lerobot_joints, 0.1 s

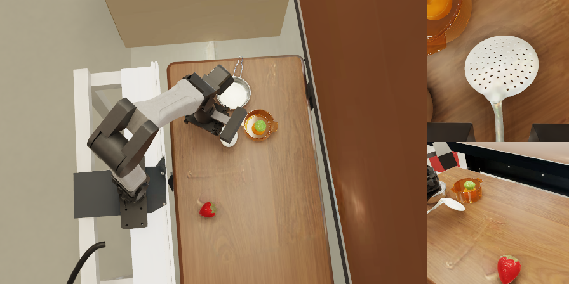R joints 42 94 52 -45 11 76, 188 180 25, 17 -12 -98, -57 -82 0, 11. Camera 200 -189 1298, 2 23 -97, 100 -8 0
{"j1.pos": 42.1, "j2.pos": 93.9, "j3.pos": 51.7, "j4.pos": -45.3, "j5.pos": 11.5, "j6.pos": 76.4, "grip.pos": 14}

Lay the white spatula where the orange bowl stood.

{"j1.pos": 41.3, "j2.pos": 95.4, "j3.pos": 51.0, "j4.pos": -44.0, "j5.pos": 11.9, "j6.pos": 78.0, "grip.pos": 0}
